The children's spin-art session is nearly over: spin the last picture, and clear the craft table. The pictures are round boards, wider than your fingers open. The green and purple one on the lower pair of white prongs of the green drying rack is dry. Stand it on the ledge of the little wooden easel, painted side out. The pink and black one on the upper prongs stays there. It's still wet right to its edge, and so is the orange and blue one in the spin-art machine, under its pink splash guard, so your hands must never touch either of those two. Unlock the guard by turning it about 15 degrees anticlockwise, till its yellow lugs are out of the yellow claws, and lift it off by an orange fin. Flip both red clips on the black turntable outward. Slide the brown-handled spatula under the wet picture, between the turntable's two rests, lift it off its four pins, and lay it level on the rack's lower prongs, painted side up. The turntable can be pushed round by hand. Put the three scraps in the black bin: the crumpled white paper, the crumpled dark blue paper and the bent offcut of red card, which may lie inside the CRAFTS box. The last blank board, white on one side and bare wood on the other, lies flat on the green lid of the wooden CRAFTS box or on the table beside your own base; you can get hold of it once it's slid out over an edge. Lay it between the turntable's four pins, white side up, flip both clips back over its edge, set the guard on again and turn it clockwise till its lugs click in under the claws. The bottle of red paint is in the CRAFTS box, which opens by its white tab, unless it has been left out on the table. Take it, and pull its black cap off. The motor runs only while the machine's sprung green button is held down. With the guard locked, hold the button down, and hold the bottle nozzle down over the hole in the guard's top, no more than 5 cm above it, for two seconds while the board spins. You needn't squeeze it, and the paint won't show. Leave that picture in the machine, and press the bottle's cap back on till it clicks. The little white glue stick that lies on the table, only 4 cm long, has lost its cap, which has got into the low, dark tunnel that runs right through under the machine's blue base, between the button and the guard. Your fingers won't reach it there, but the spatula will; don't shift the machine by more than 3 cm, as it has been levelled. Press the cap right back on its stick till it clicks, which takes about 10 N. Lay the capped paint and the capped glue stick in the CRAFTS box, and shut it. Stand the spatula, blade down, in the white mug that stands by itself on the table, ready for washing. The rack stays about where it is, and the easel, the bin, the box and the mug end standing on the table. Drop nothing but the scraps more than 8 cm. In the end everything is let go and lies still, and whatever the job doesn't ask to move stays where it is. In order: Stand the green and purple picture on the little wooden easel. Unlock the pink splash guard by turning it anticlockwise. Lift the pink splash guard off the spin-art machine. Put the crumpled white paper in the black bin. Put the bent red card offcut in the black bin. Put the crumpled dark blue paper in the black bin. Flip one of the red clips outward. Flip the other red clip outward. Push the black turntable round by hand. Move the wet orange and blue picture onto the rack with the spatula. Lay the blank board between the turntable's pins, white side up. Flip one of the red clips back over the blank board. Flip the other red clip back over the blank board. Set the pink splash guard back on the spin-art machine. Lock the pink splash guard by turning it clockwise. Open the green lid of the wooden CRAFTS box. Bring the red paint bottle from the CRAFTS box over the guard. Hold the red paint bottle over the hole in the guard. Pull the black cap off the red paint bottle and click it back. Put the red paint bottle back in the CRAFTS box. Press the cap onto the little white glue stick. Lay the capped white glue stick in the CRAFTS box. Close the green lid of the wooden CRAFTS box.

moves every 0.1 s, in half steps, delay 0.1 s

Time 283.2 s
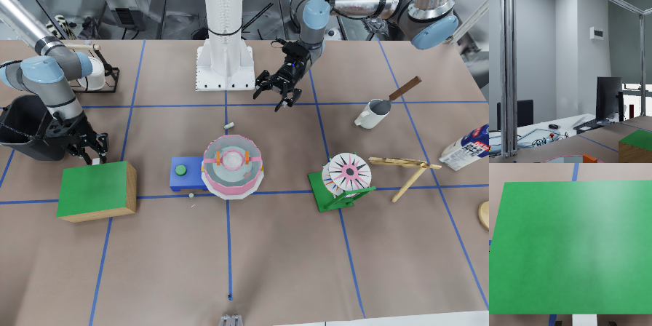C565 R383686335507591460401501483046 L519642365442500419419500558076

R500504500
R500504500500500500461
R500502500500500500477
R500502500500500500477
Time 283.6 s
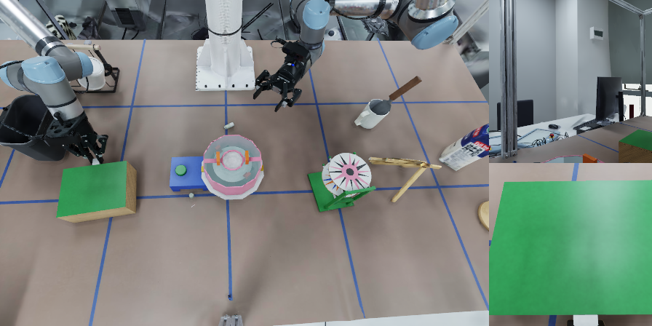C565 R383687335507591460401500483023 L519642365442500419419500558076

R500502500500500500477
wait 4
R500490502
R500478500
R500466500
R500462498
R500456496
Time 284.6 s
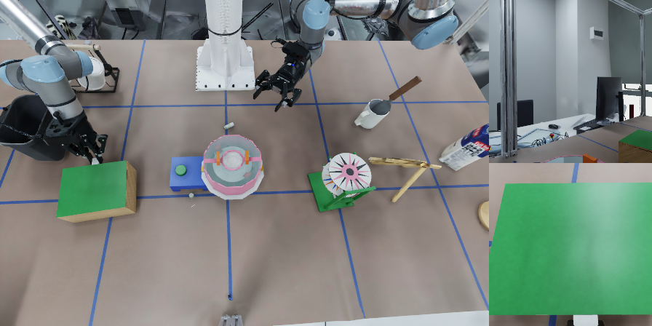C565 R383684335506591460401500483023 L519642365442500419419500558076

R500454496
R500452494
R500456494
R500456492
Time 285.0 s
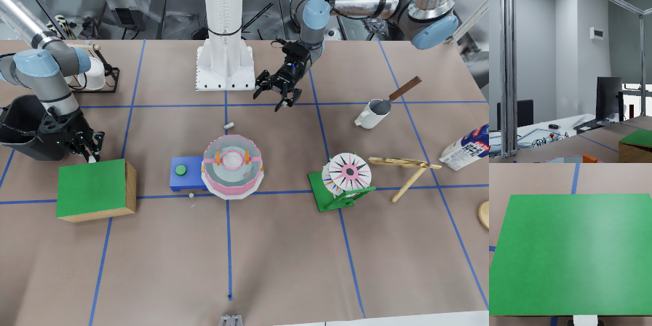C565 R383679334506591460401500483023 L519642365442500419419500558076

R502454490
R502452490
R502456490
R503456486
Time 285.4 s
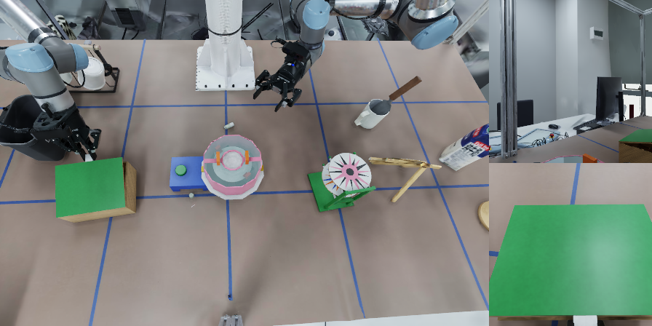C565 R383675333506592460401500483023 L519642365442500419419500558076

R505456484
R505454482
R505458484
R505456482
